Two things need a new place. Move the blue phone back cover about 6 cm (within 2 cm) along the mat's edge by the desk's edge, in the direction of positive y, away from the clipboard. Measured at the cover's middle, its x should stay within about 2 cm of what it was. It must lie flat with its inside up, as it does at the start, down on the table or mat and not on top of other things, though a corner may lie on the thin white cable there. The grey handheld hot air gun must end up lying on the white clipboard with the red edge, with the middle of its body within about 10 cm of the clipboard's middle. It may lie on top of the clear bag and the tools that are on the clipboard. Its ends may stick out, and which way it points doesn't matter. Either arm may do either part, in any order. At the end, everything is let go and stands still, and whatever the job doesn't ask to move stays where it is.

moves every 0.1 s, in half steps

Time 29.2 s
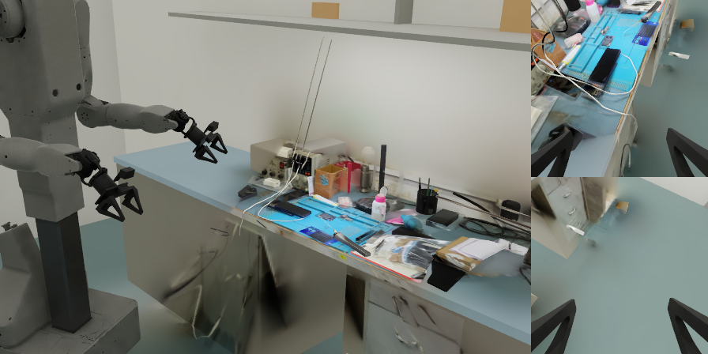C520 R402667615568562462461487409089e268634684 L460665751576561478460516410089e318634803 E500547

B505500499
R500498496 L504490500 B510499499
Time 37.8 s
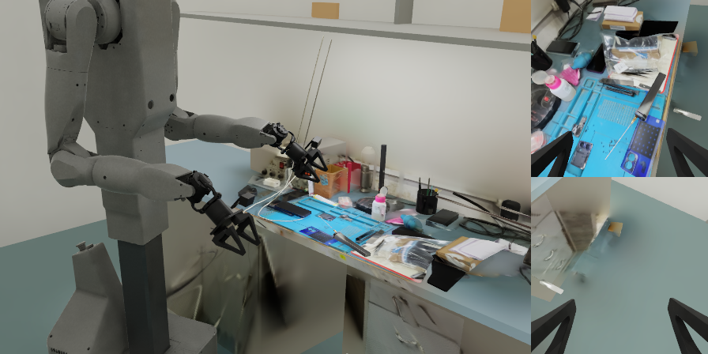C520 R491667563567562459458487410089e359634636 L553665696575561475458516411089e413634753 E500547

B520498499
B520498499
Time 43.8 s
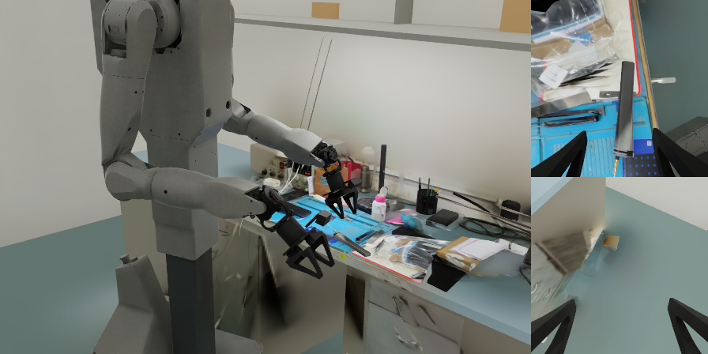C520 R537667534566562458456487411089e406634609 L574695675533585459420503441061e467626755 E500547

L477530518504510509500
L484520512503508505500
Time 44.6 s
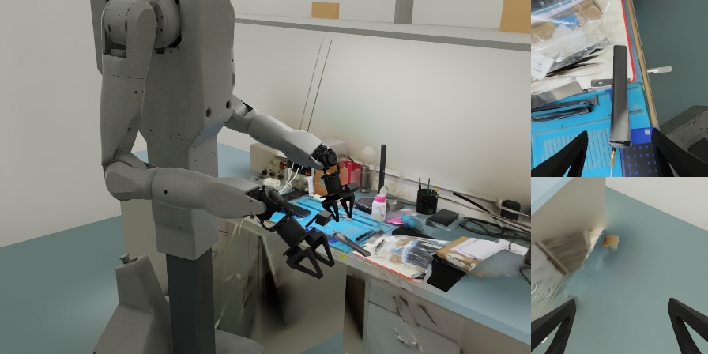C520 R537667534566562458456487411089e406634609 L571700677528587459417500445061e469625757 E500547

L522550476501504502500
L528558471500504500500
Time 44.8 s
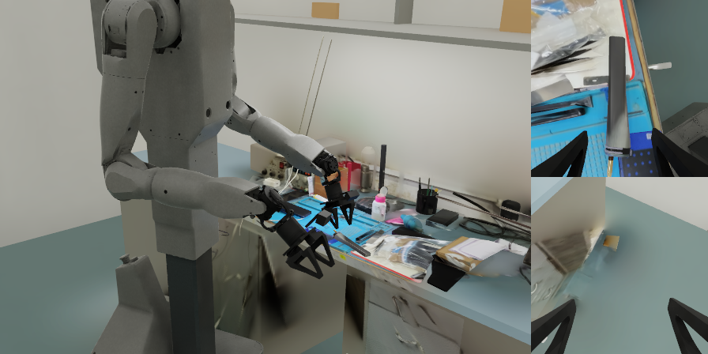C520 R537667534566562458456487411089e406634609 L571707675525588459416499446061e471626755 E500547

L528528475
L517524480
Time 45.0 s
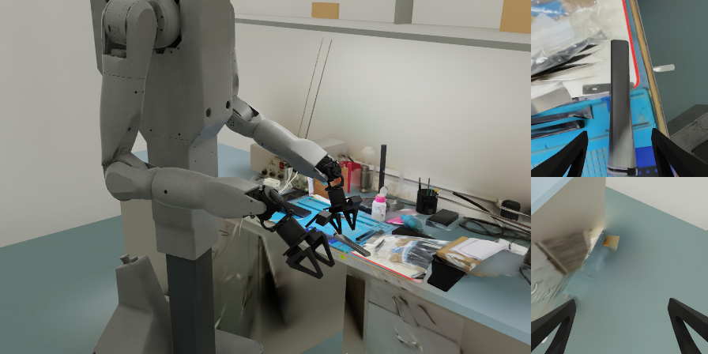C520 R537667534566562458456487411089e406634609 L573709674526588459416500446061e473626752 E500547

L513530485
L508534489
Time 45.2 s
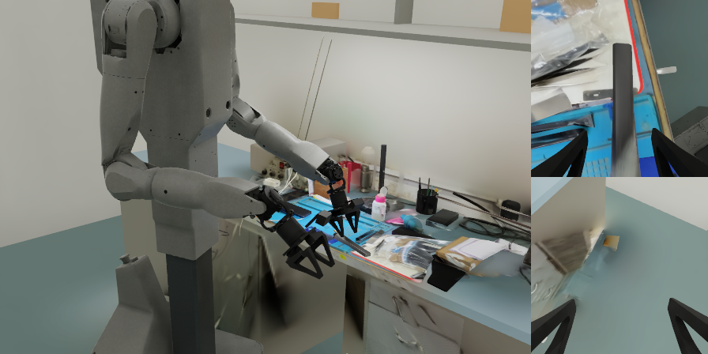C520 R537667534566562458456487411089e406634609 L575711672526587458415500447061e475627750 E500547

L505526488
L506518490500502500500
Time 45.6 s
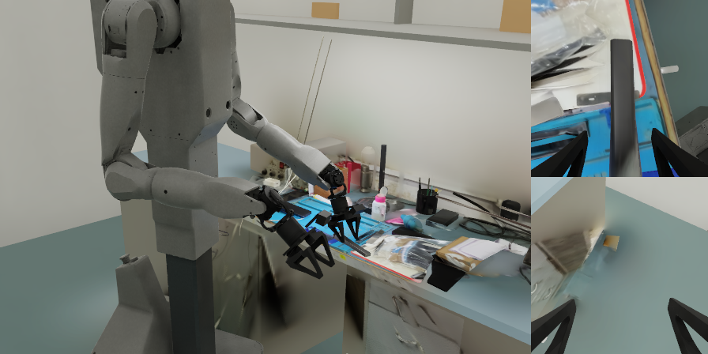C520 R537667534566562458456487411089e406634609 L576716671526587459415500447061e477628747 E500547

L505512493
L502514490
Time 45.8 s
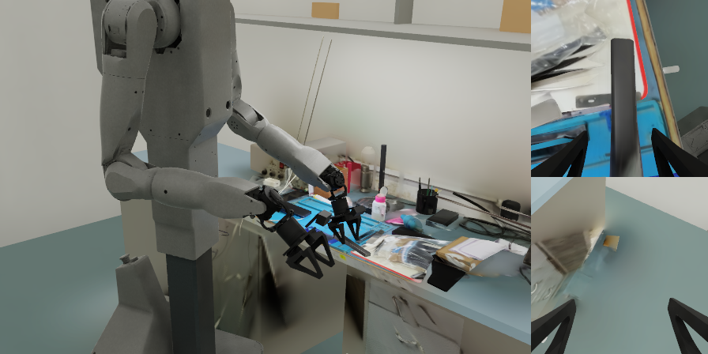C520 R537667534566562458456487411089e406634609 L576717671526587458415500447061e477628746 E500547

L503514492
L504508494
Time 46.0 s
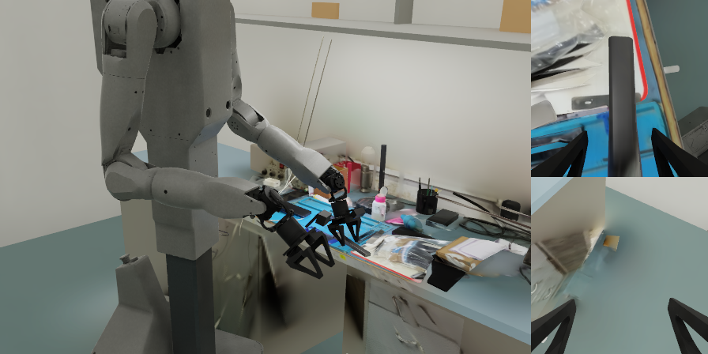C520 R537667534566562458456487411089e406634609 L576719670525587458415499447061e477628745 E500547

L505500496
L501500497
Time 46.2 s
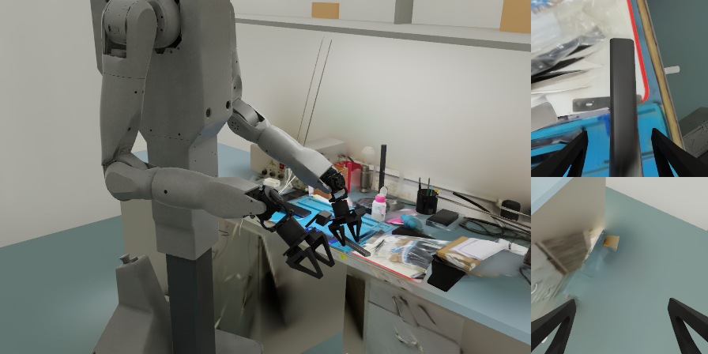C520 R537667534566562458456487411089e406634609 L577719670525587458415500447061e478628745 E500547

hold
hold
L501500497500500500460
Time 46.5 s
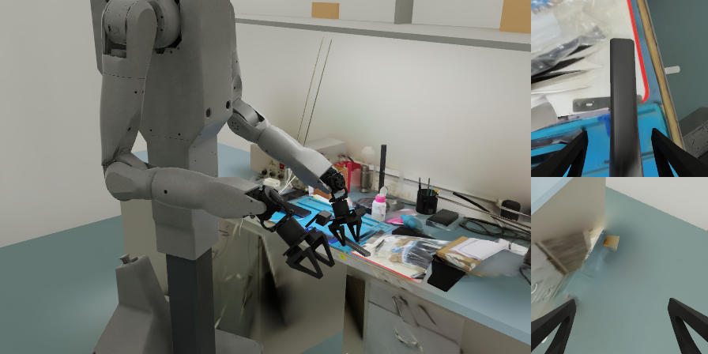C520 R537667534566562458456487411089e406634609 L577719670526587458415500447061e478628745 E500547

L499500498500500500460
L500500500500500500464
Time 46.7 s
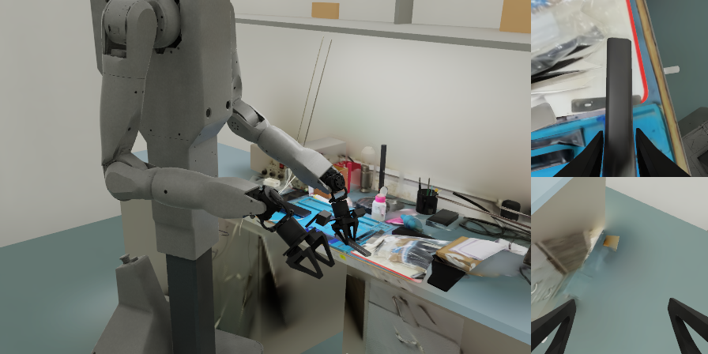C520 R537667534566562458456487411089e406634609 L576719670525587458415500447031e478628745 E500547

L502500499500500500479
L502500499500500500479
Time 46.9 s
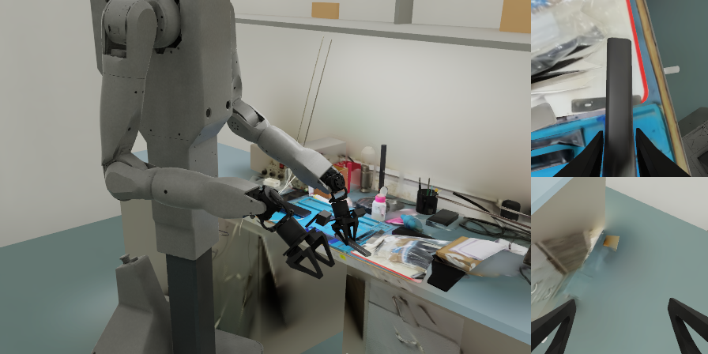C520 R537667534566562458456487411089e406634609 L577719670525587458415500447031e478628745 E500547

L500500500500500500479
L500480500
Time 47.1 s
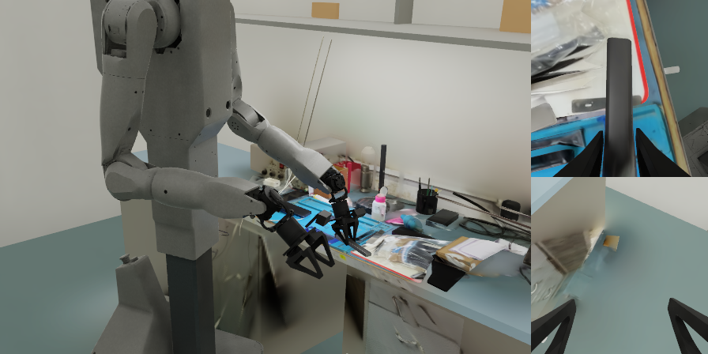C520 R537667534566562458456487411089e406634609 L577719670525587458415500447031e478628745 E500547

L500462500
L518438491
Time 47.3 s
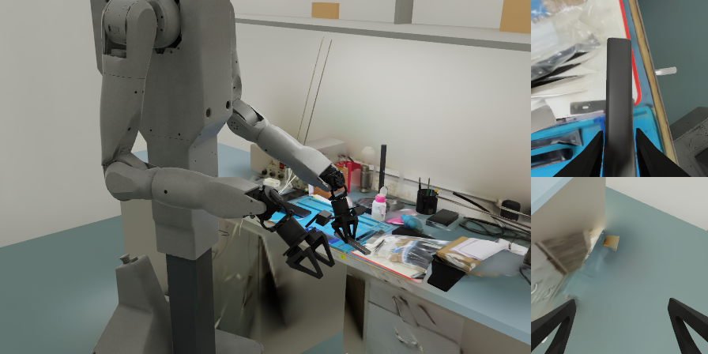C520 R537667534566562458456487411089e406634609 L576715668525588458415499448031e477628746 E500547

L536424491500498500490
L578446482500494500490
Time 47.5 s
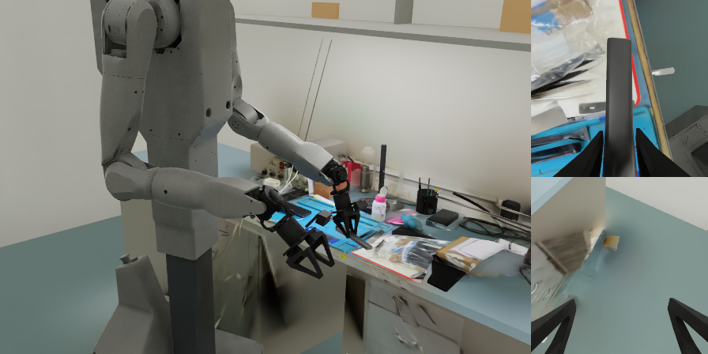C520 R537667534566562458456487411089e406634609 L579710668524588460415499447031e480628746 E500547

L613468463498492496490
L626484456499492498490
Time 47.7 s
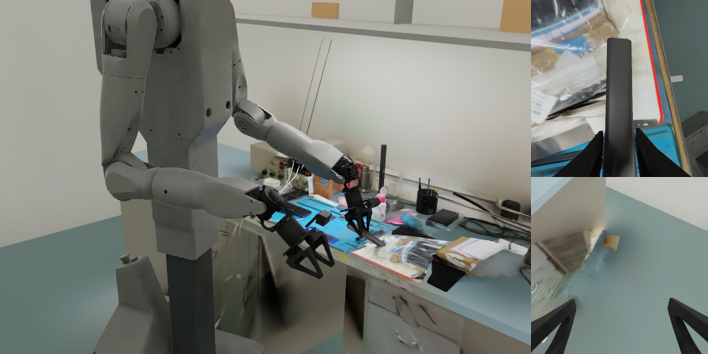C520 R537667534566562458456487411089e406634609 L590709667526588461417500444031e487627741 E500547

L618488449499492498490
L608490452499494498490
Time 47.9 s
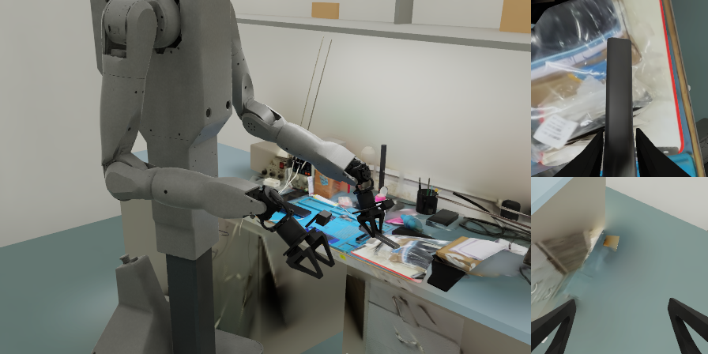C520 R537667534566562458456487411089e406634609 L600709663527588462419499442031e495626734 E500547

L604488454497494499490
L594488461497494499490
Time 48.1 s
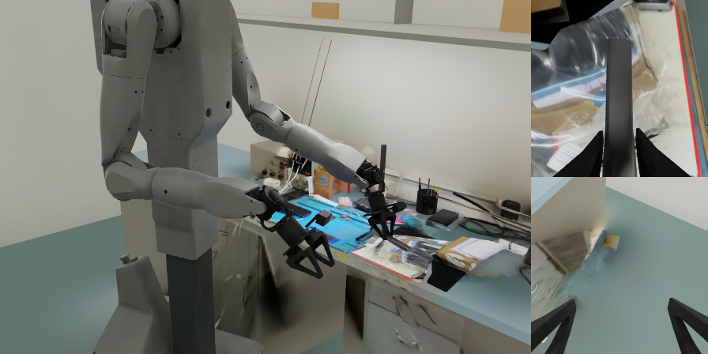C520 R537667534566562458456487411089e406634609 L606709660527589462419499441031e501625728 E500547

L584488463499494498490
L572494469
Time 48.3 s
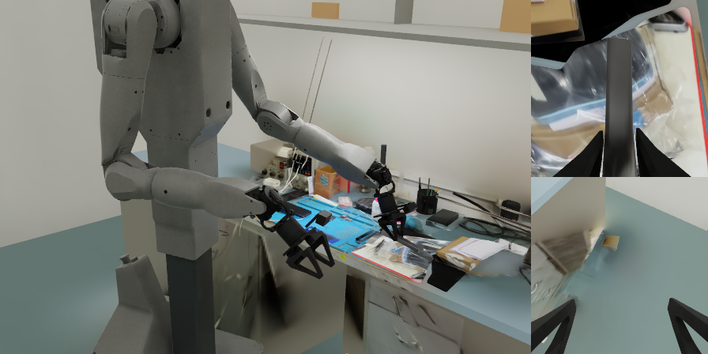C520 R537667534566562458456487411089e406634609 L616709657528588463421500439031e509621720 E500547

L562498472500496500490
L543510479
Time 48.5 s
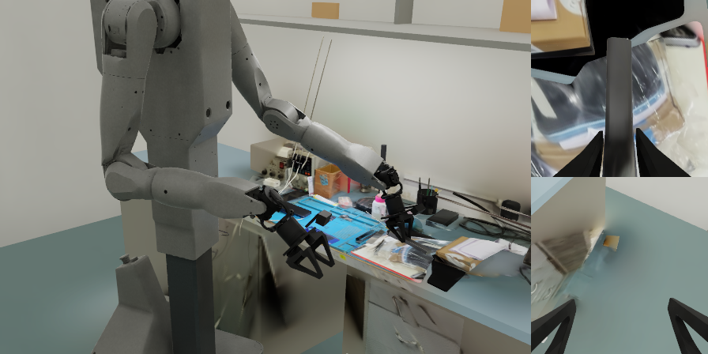C520 R537667534566562458456487411089e406634609 L622709654529588463422500438031e514619714 E500547

L530518483
L513524491
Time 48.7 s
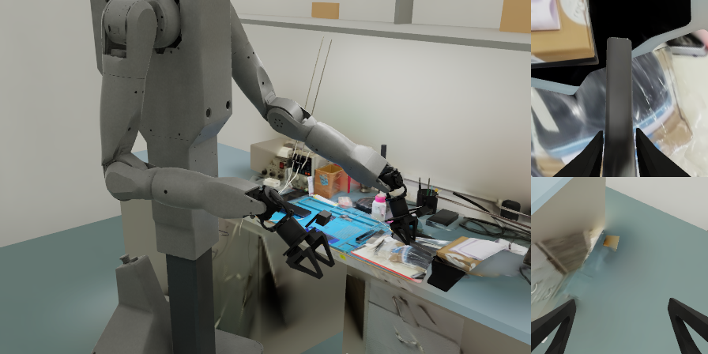C520 R537667534566562458456487411089e406634609 L624711653529588463422500438031e517616710 E500547

L505526496
L502522499
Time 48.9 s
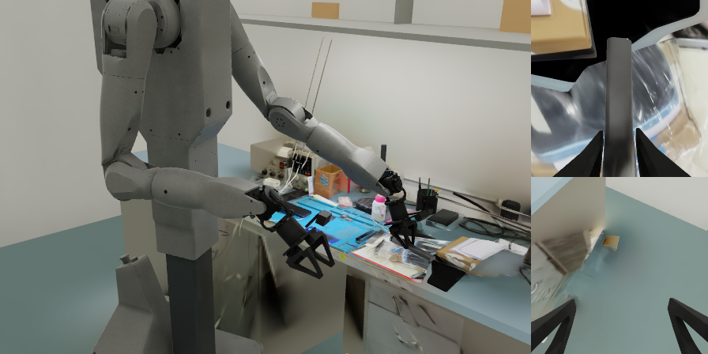C520 R537667534566562458456487411089e406634609 L624715654529589463422499437031e518615708 E500547

L505512496
L505504496
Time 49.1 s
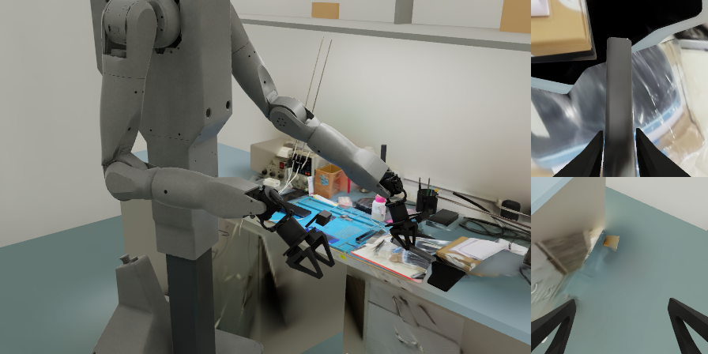C520 R537667534566562458456487411089e406634609 L624715653529588463422499438031e519615706 E500547

hold
hold
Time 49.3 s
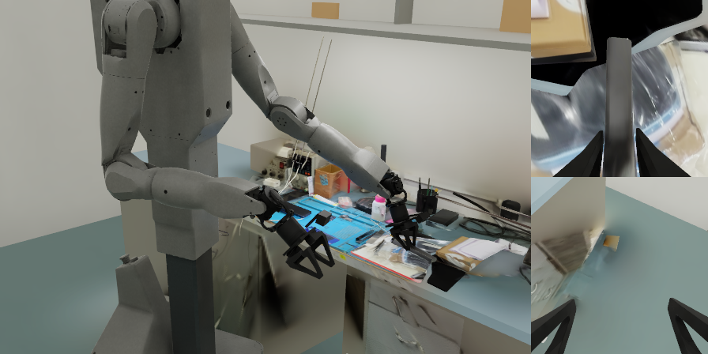C520 R537667534566562458456487411089e406634609 L625715653529588463422500438031e519614706 E500547

hold
L500500500499500498518
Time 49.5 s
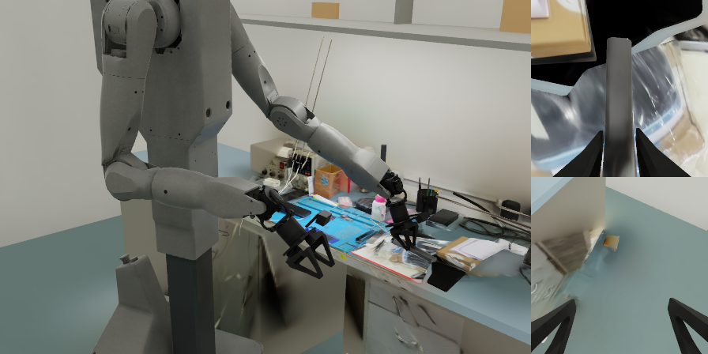C520 R537667534566562458456487411089e406634609 L625715653529588463422500438031e519614706 E500547

L500500500500500500518
L498500501500500500516
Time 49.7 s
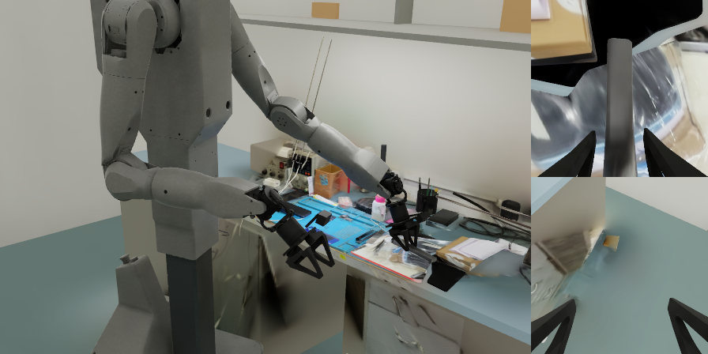C520 R537667534566562458456487411089e406634609 L625715653530588463422500438045e519614706 E500547

hold
hold
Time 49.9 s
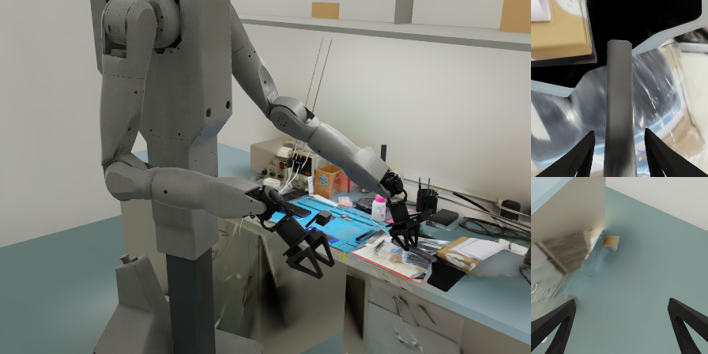C520 R537667534566562458456487411089e406634609 L625715653530588463422500438047e519614706 E500547

hold
hold
L499482503
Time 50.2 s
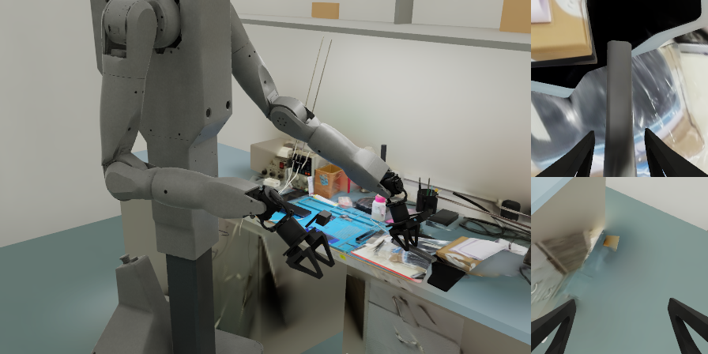C520 R537667534566562458456487411089e406634609 L625714652530588463422500438047e519615706 E500547

L497462504
L483436511498500501506
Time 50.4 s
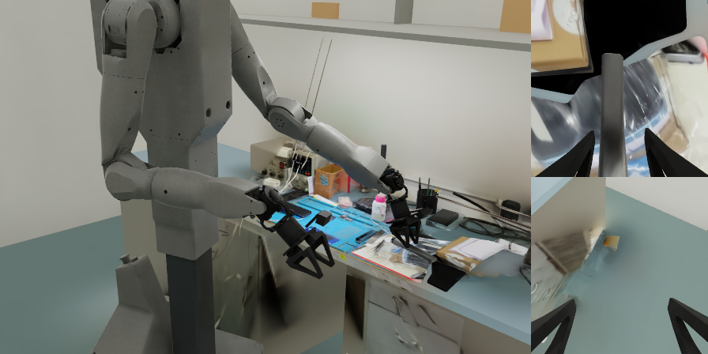C520 R537667534566562458456487411089e406634609 L624709650529588462421500438049e517617710 E500547

L473422531500498500506
L437456553502498499509
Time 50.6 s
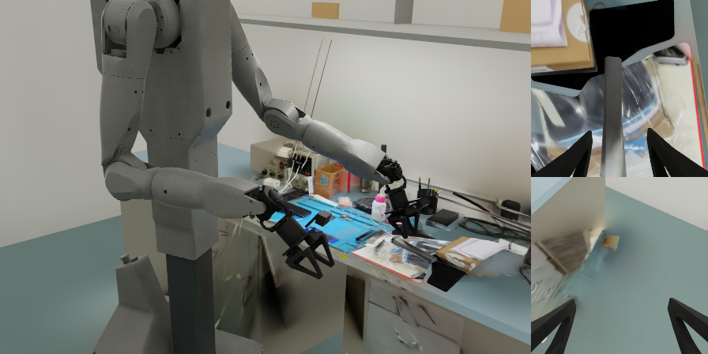C520 R537667534566562458456487411089e406634609 L622700652530587462422500438053e512620717 E500547

L402496564503500501507
L375530572504500505510e391542596
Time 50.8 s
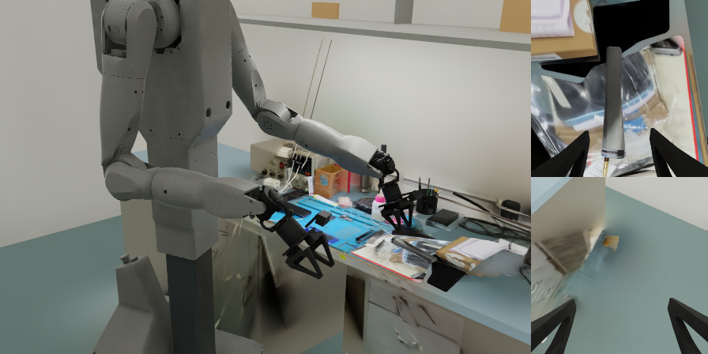C520 R537667534566562458456487411089e406634609 L619698656532587462422501437058e507622723 E500547

L359540576505500506507e382538596
L356536575504500505510e377530594
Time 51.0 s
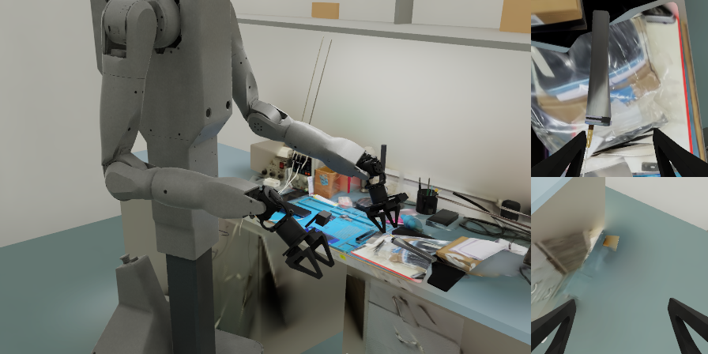C520 R537667534566562458456487411089e406634609 L608702662530588464422500437063e499625730 E500547

L353532577504500503507e372522594
L350532580504498503510e370514593
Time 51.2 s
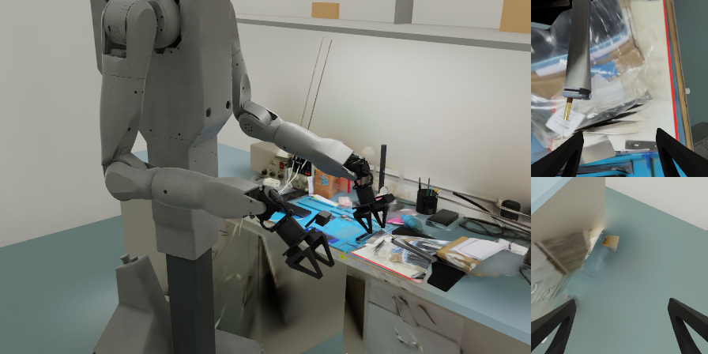C520 R537667534566562458456487411089e406634609 L595704666529589464422500438070e488628737 E500547

L347534588505498502507e366506595
L341536589506498504510e363498592
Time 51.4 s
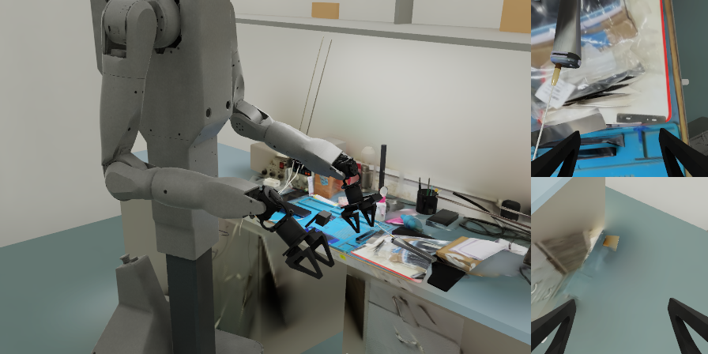C520 R537667534566562458456487411089e406634609 L586706672529589465422501437076e480628743 E500547

L336536587504498505507e361492588
L340534583504498505508e367486583
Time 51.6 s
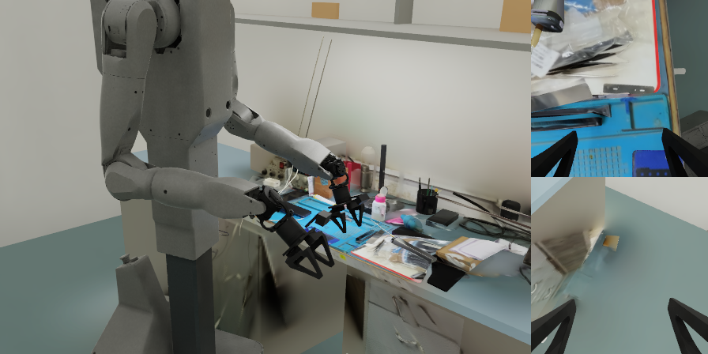C520 R537667534566562458456487411089e406634609 L578708676529589466423501437080e473628747 E500547

L350532580504500505506e374480575
L370526571504500503506e391478565
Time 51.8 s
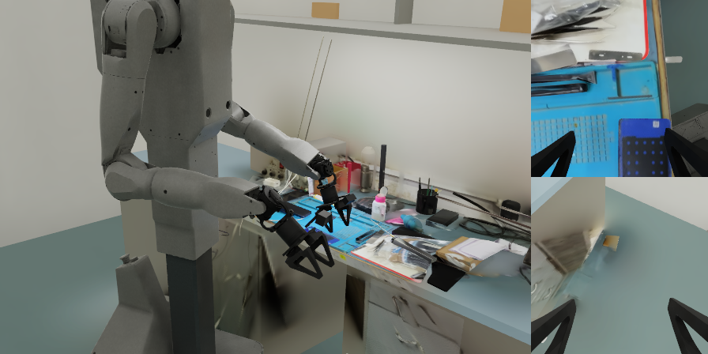C520 R537667534566562458456487411089e406634609 L568710682528590467423500436085e464627753 E500547

L389524559e408478554
L418518542e435482536
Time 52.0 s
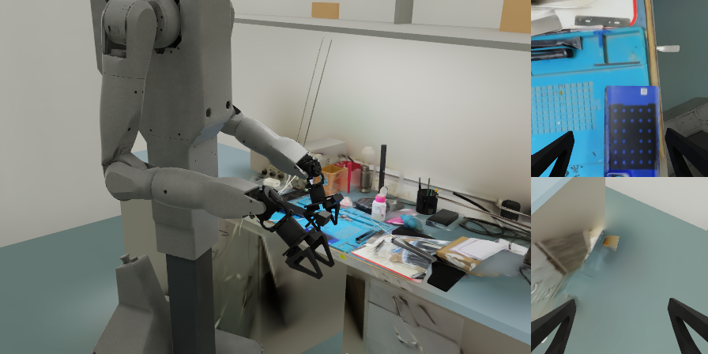C520 R537667534566562458456487411089e406634609 L555713688527591468423501436087e454625758 E500547

L449512527
L480504510
